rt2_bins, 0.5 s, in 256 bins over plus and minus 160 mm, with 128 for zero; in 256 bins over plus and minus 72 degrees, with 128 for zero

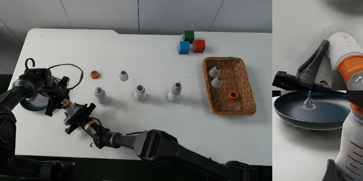R 263 322 29, 59 76 -28, 79 -61 0, 51. L 268 329 111, 1 1 -100, 97 -26 1, 38. Camera -4 1 858, 41 4 -91, 4 -100 -2

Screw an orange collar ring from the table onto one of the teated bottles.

0 128 128 128 128 128 128 177 128 129 126 129 130 25 182
